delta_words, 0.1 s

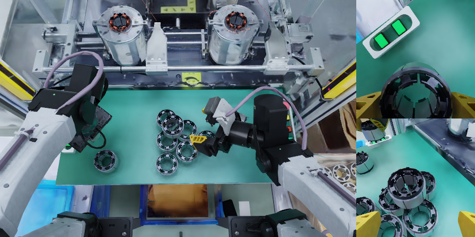R 57 607 210, -83 43 36, 43 7 90, 75. L -235 624 203, -26 95 16, 57 2 82, 60. Camera 722, 0 94 35, 100 0 0

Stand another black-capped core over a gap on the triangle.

R right 30 up 19 away 9 tipaway 4 ccw 1 tipright 4 open 7 L right 38 up 20 near 8 tipaway 3 cw 1 close 42
